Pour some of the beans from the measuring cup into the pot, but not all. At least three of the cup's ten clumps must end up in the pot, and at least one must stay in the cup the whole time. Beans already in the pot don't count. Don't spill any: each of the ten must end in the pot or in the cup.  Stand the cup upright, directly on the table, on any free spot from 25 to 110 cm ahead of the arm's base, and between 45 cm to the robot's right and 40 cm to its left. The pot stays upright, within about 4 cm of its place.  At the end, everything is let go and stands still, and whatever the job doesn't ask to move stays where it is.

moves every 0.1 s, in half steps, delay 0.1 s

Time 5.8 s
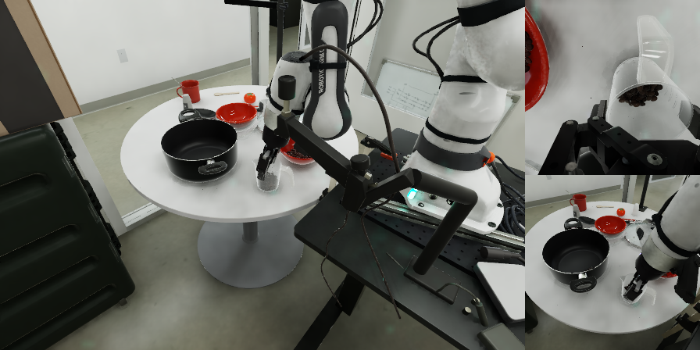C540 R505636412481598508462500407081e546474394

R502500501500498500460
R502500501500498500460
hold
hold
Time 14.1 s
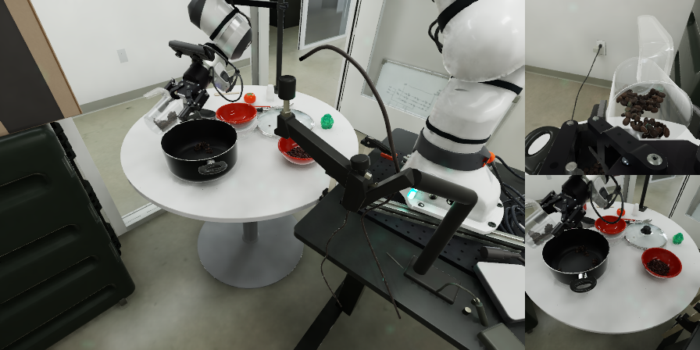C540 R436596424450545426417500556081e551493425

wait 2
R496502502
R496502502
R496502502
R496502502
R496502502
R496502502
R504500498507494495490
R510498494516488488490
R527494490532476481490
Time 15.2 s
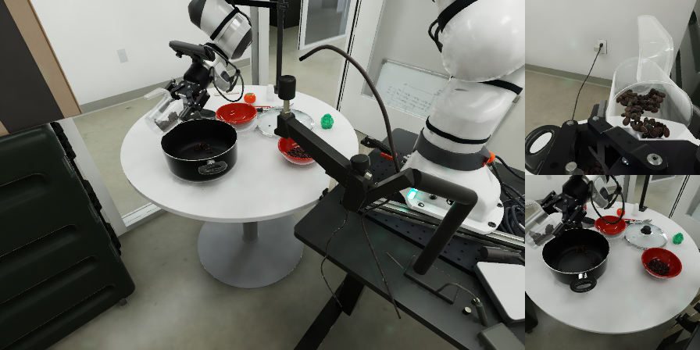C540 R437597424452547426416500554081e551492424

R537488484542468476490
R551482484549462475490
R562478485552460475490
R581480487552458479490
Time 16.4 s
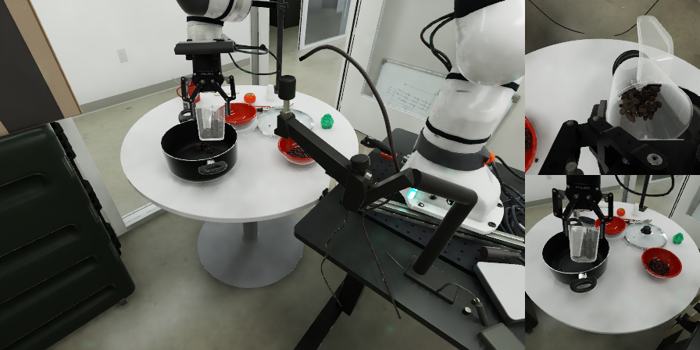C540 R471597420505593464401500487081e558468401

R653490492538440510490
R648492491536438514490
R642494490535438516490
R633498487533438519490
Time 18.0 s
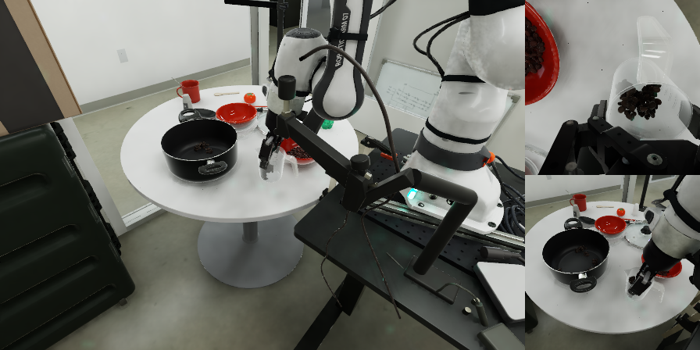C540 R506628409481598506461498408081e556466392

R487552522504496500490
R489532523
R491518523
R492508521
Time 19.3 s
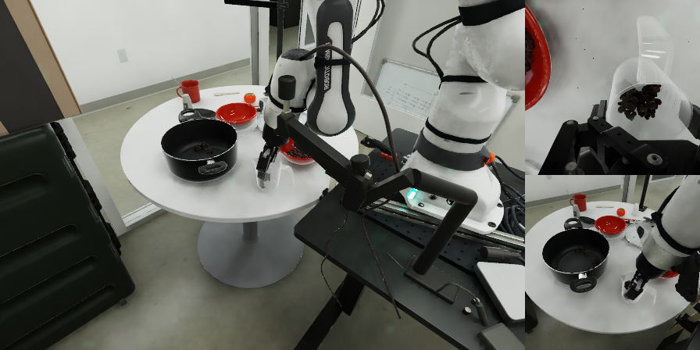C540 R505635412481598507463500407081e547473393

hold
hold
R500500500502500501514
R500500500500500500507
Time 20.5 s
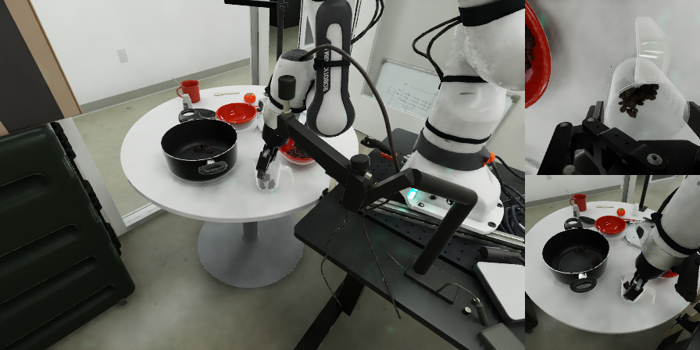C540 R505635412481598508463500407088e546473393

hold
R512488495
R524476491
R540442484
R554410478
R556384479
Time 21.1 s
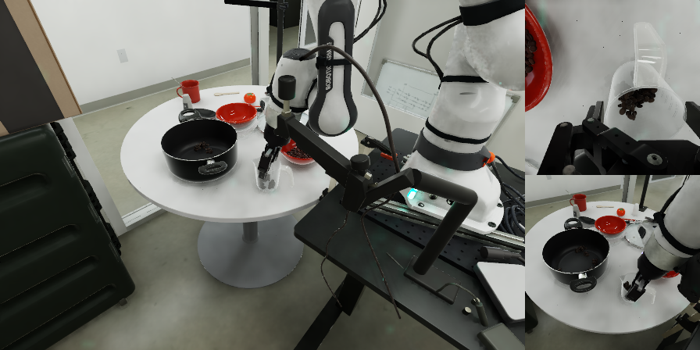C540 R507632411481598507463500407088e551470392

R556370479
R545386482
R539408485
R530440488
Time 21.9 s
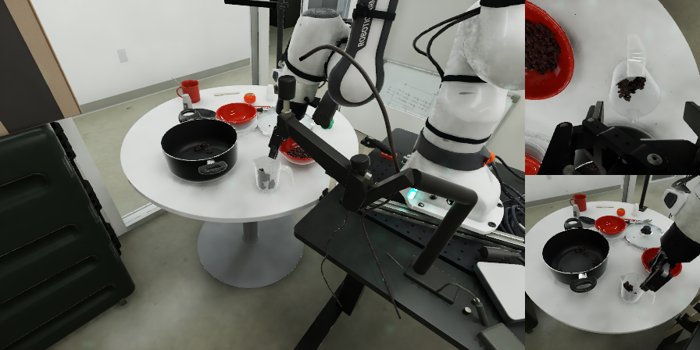C540 R513614409480598508462500407088e572456387

R513494494
R509492496
R506492497
R502492497
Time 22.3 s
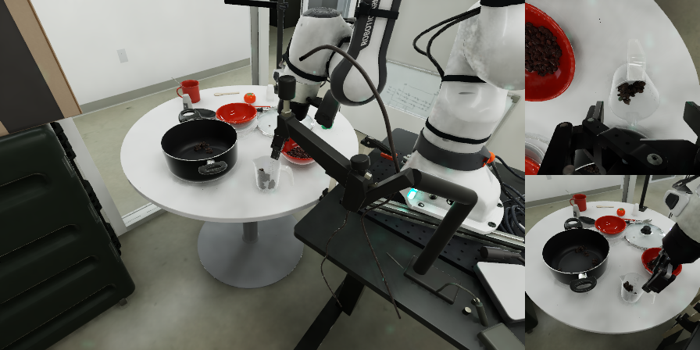C540 R514614409481598507464500407088e573456387

R501496498
hold
hold
R498504499
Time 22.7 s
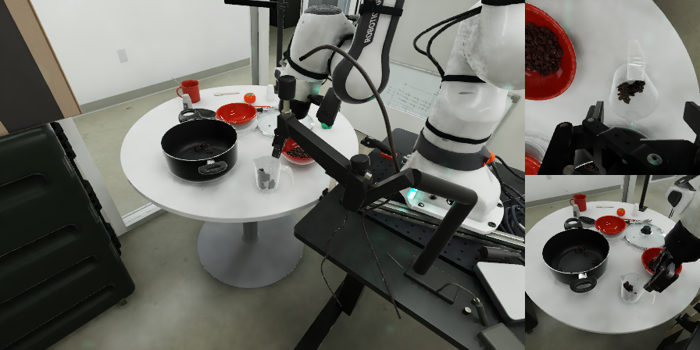C540 R515613409481598508464500407088e574455387

R498504499
hold
hold
hold
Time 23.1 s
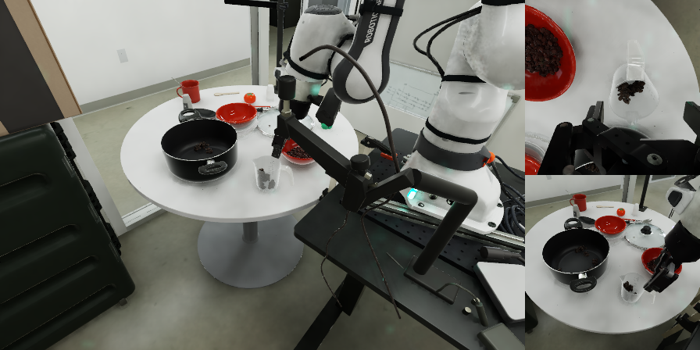C540 R515613408481598507463500407088e574455387

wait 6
R496500500
R496500500
R495498501
R495498501
R496500500
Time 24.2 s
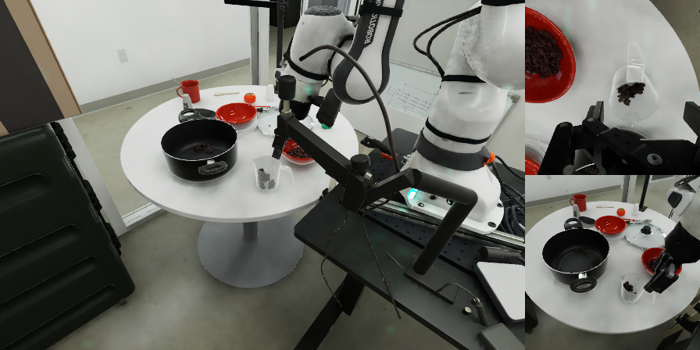C540 R515614408481598507463500407088e574455387

hold
hold
hold
hold
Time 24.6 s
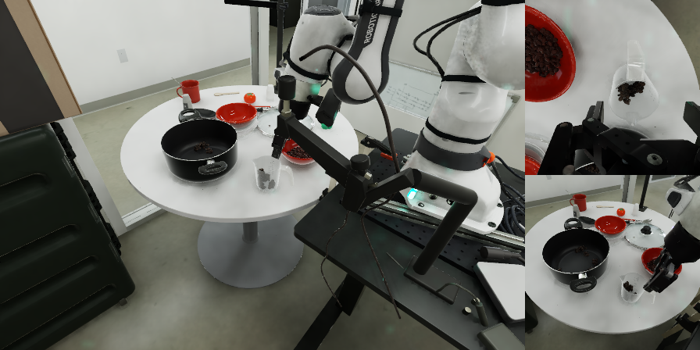C540 R515614408481598507463500407088e574455387

done
